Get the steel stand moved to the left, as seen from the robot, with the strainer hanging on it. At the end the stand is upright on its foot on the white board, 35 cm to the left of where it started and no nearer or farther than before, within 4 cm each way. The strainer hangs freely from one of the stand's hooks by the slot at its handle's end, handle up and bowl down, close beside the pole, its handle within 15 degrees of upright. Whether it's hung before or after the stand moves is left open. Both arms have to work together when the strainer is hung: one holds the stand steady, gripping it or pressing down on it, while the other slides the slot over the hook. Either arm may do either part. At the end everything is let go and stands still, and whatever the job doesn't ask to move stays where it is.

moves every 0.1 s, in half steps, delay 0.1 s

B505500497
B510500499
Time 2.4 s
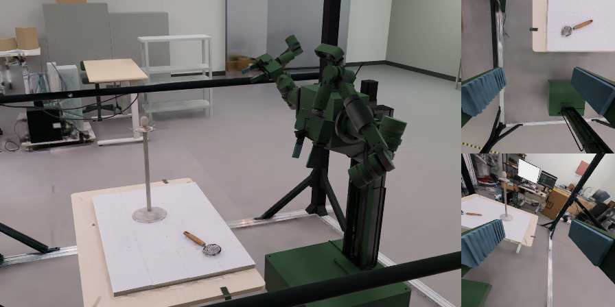C521 R519615828412536467456469584086e561631920 L558643609474596491465500594087e604624558 E500537

B515500499
B518500500
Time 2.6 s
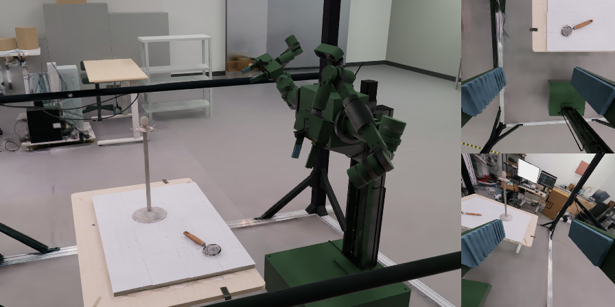C521 R518615828412536467456469584086e560631920 L557643608474596491465500594087e603624558 E500537

B519500500
B519500500
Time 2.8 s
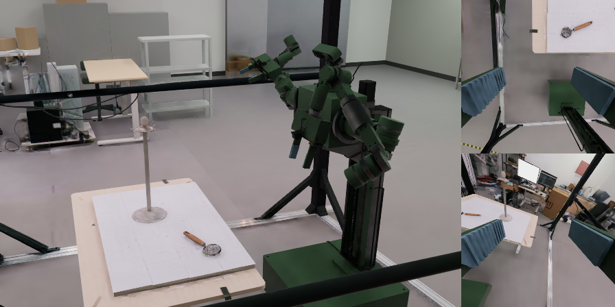C521 R516615827412536467456469584086e558631919 L554643608474596491465500594087e601624557 E500537

B519500500
B519500500
